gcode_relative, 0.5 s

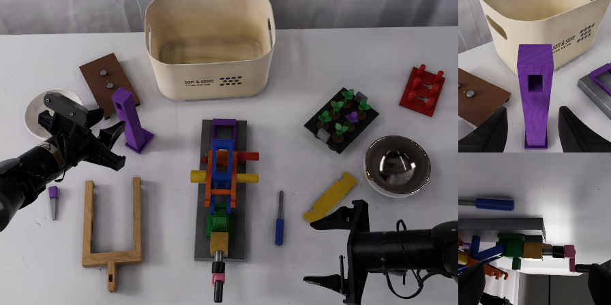R 249 -156 102, 19 76 -62, -98 21 -4, 84. L 476 189 151, 73 -48 -48, -56 -83 -2, 40. Camera -3 -4 968, 45 -1 -89, -3 -100 0

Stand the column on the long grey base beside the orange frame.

T1 G91 G1 X0.0 Y0.0 Z0.0 A0.0 B0.0 C0.0 S84.7
T2 G91 G1 X-0.3 Y0.0 Z-3.0 A0.3 B0.3 C0.3 S39.7
